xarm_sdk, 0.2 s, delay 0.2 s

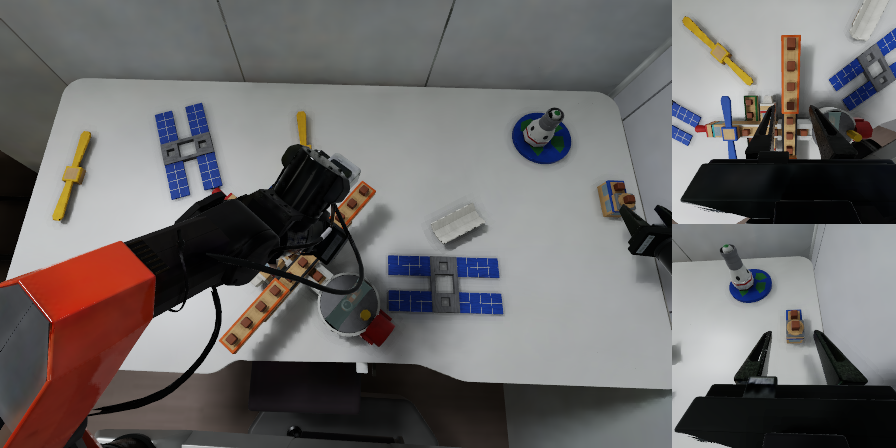R 444 -478 84, 86 4 -50, 4 -100 0, 53. L 364 52 134, 40 -28 -87, -58 -82 0, 44. Camera 178 23 690, 32 2 -95, 8 -100 0
right.set_servo_cartesian([444.3, -478.1, 84.2, 179.8, -59.9, 2.7])
right.set_gripper_position(480)
left.set_servo_cartesian([364.5, 52.4, 134.3, -179.8, -29.3, -35.5])
left.set_gripper_position(393)

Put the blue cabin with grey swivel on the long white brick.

right.set_servo_cartesian([446.2, -483.0, 84.1, 179.8, -60.0, 2.7])
right.set_gripper_position(481)
left.set_gripper_position(397)
